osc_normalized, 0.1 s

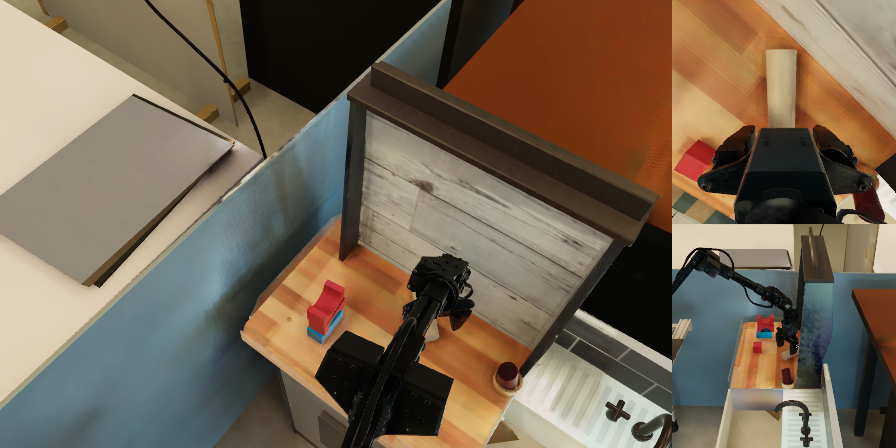R 407 75 50, 1 0 -100, 67 -74 0, 55. Camera 35 -24 843, 44 34 -83, 60 -80 0

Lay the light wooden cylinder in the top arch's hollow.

[0.000, -0.003, -0.008, -0.006, 0.000, -0.002, -1.00]
